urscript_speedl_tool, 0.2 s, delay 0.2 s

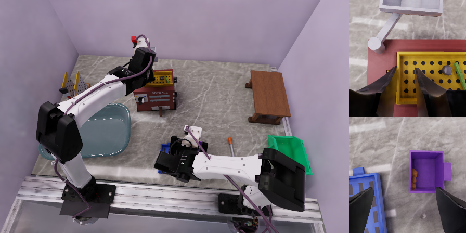R 60 772 283, 18 58 79, 98 -2 -21, 85. L -118 644 578, -3 53 84, 100 -4 6, 22. Camera 849, 1 87 50, 100 -1 0

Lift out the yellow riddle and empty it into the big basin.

speedl(in_tool([-0.004, 0.008, 0.003, -0.01, 0.01, 0.01]), a=5) # right
rq_move(0) # right
speedl(in_tool([-0.003, -0.002, 0.002, 0.00, -0.02, -0.01]), a=5) # left
rq_move(190) # left
